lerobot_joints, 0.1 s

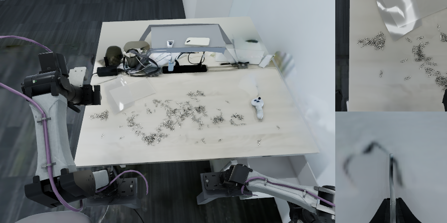R joints -124 146 85 -61 -35 47, -87 -552 -61, 71 4 -70, -1 100 5, 4. L joints 12 74 90 -78 6 11, 275 290 321, 49 -1 -87, -1 -100 1, 90. Camera -135 16 867, 52 -3 -85, -7 -100 0
{"right_j1.pos": -123.8, "right_j2.pos": 145.6, "right_j3.pos": 85.1, "right_j4.pos": -61.5, "right_j5.pos": -34.8, "right_j6.pos": 46.8, "right_grip.pos": 5, "left_j1.pos": 11.9, "left_j2.pos": 73.7, "left_j3.pos": 90.2, "left_j4.pos": -78.2, "left_j5.pos": 6.3, "left_j6.pos": 11.0, "left_grip.pos": 100}

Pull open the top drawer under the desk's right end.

{"right_j1.pos": -130.9, "right_j2.pos": 151.0, "right_j3.pos": 97.6, "right_j4.pos": -71.3, "right_j5.pos": -31.5, "right_j6.pos": 39.0, "right_grip.pos": 0, "left_j1.pos": 11.9, "left_j2.pos": 73.7, "left_j3.pos": 90.2, "left_j4.pos": -78.2, "left_j5.pos": 6.3, "left_j6.pos": 11.0, "left_grip.pos": 100}
